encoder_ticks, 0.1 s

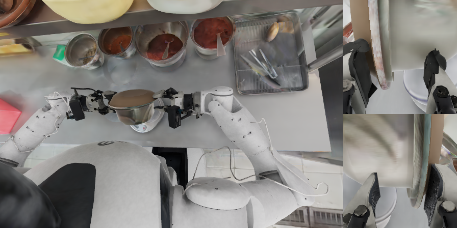R joints -83 -36 69 -118 -94 -43 -37, 285 -55 179, 2 100 -2, 81 -1 58, 47. L joints 84 -29 -66 -111 96 -33 52, 284 111 177, 2 -100 -2, -82 0 -57, 51. Camera 147 -201 696, 17 15 -97, 2 -99 -15
1105,1639,2828,711,976,1559,1632,47,3000,1721,1301,786,3145,1669,2637,51

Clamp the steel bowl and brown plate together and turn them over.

1106,1636,2825,701,1109,1497,1718,41,2999,1719,1303,770,3054,1588,2589,45
